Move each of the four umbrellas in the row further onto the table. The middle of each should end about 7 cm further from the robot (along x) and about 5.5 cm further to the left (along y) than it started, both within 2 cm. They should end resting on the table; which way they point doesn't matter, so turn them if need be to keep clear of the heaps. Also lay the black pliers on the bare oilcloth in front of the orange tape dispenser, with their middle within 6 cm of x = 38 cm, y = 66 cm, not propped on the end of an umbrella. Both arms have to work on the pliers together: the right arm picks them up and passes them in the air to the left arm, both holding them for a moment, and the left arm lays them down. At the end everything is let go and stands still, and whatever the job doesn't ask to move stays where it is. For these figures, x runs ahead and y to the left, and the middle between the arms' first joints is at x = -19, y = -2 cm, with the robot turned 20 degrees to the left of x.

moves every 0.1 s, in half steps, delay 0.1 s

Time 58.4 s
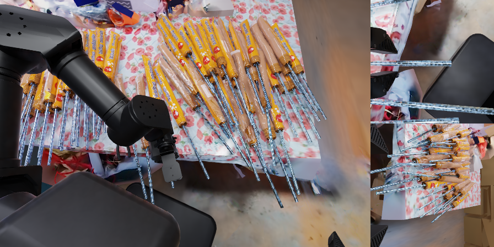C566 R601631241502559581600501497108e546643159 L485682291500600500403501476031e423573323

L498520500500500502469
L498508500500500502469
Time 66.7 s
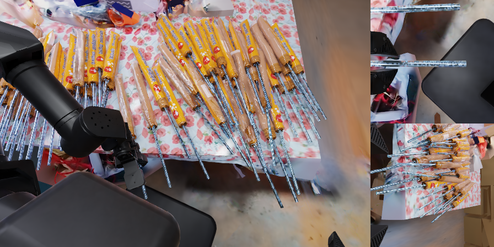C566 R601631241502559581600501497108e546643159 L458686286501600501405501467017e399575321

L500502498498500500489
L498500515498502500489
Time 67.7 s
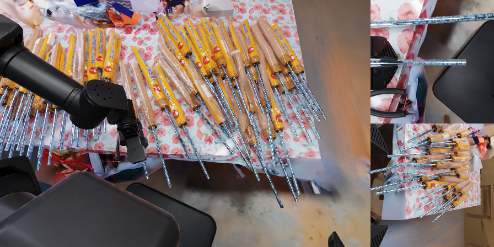C566 R601631241502559581600501497108e546643159 L458686304501600499404500471012e394569318

L500500515
L499498504
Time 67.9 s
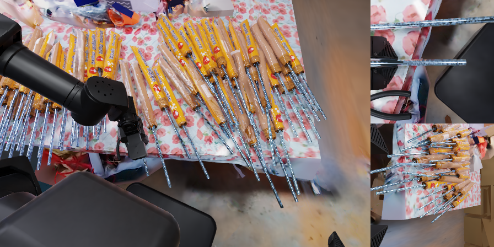C566 R601631241502559581600501497108e546643159 L458686306501600500404501471012e393569318

L501498504
L501500504
L501500504
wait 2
R484502525500492500500 L500498502502502500516
R465504550502484500500 L500498502500502500516
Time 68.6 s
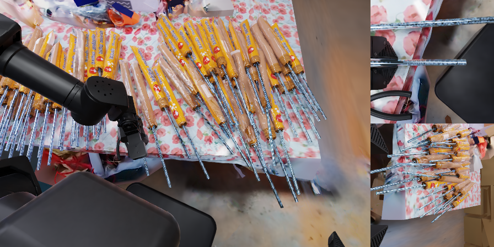C566 R600631242501559581600501498108e546643160 L458686307501600500404501471012e393569318

R444506580504476501500 L500478500500500500514
R434508597504470501500e535496516 L500456498500500500506
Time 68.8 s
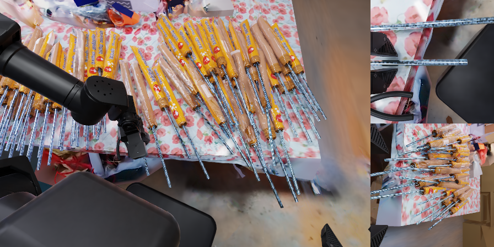C566 R596631248496558581600501504108e548643161 L458685307501600501404501471023e393568317

R426506606504466501500e547492521 L495424505497494495500
R425508604502466500500 L489404515491486490500
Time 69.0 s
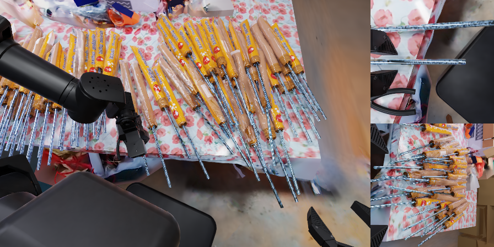C566 R589632259487557581599501515108e552643164 L458680307501600500405501470026e389566315

R422508607502466500500 L480418534485474481506
R422508607502466501500 L470438545479464474506
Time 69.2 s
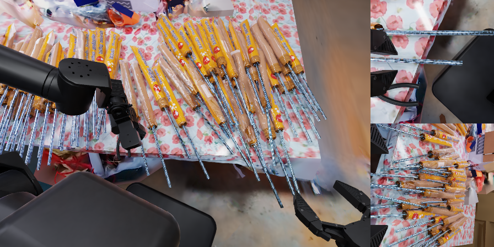C566 R582633269477556580596501527108e557643167 L456670309505600495407503464027e379566310

R416508602502466500500 L463448551477458473509
R412508599502468500500 L467448550479460472507
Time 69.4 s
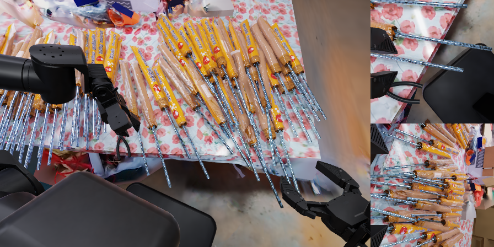C566 R574634280468556577593501538108e562643174 L452664314515598488414508450032e367573302

R403510591500472498500 L467448550479460472508
R400510585497474497500 L467448550479460472506
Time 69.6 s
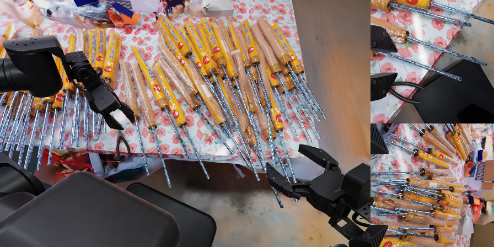C566 R565636290461556573588500547108e567643181 L448659319527595483423511437036e358583294

R392508577495476495500 L470448551479460472508
R388508570495478495500 L468446553479460472506
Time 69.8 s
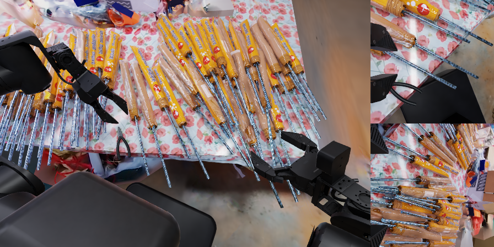C566 R555637298456557569584500554108e571642189 L445654324538590480434511426041e353594287

R381506559494480493500 L466446554479460472508
R377508554492484494500 L466446552479460472506e494538468
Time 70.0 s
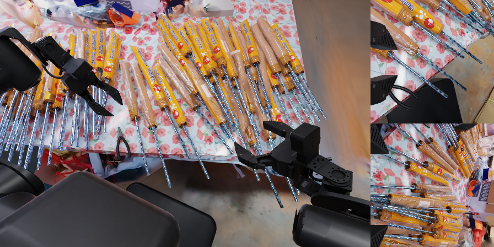C566 R544639305452560564580500559108e573641200 L441649329550584479447510416045e352601283

R373506545496484493500 L465448550480462476507e496526476
R421500522496492493500 L476472529489480488505
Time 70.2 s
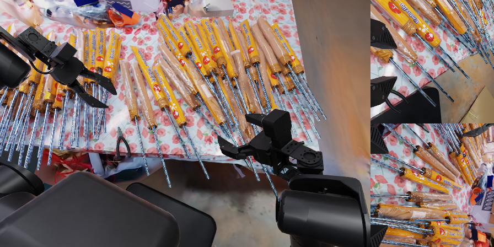C566 R531640310450562560577500564108e574640210 L438643334560577480460507408049e351605280

R428502518490500492500e554422575 L480472528488480486500
R407502524486502487500e533418613 L482468527488478485500
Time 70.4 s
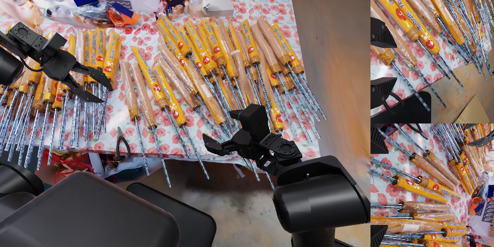C566 R523641312449564558575499566108e576637215 L435640337565573481468505405052e351607278

R363504520482500486500e511414648 L480472528490480486500
R338506519479500483500e492402665 L491484513494490493500
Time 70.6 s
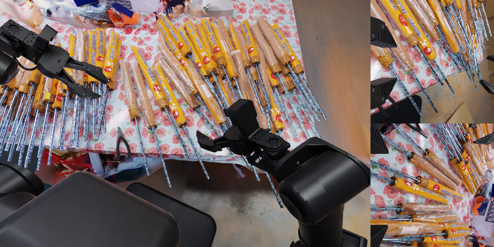C566 R517642314451566557575499566108e578633221 L433637340571569484476502403053e351608277

R319508517478500479500e475390678 L497494505
R311516513473502476500e450384684
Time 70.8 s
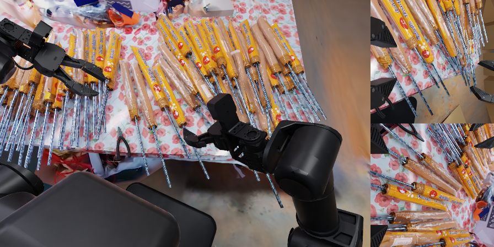C566 R506642316451568555575500566108e578628231 L432636341572568485479500402053e351609277

R317528509472504472500e422388681
R329546502477508473495e402420649
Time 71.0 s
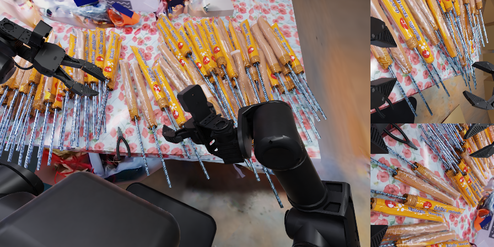C566 R490642318453572551575502566108e573621244 L432636341572568485480500402053e351609277

R350556493484512477495e393460606 Le496488499
R376562474496516491485 Le496488499
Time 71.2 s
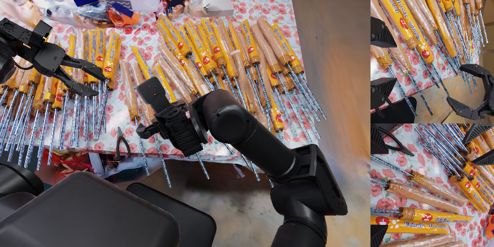C566 R473646319462579548578500562106e564615257 L432636341572567485480500402053e351609277

R393564467504524501487
R394580448506526507479
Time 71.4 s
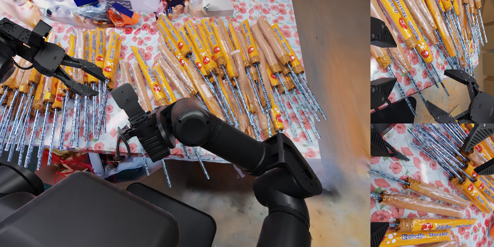C566 R462651318468579552584497555099e554618261 L433636341572567485479500402053e351608277

R397586437508528508484e425578474
R414594437508520508485e443570463
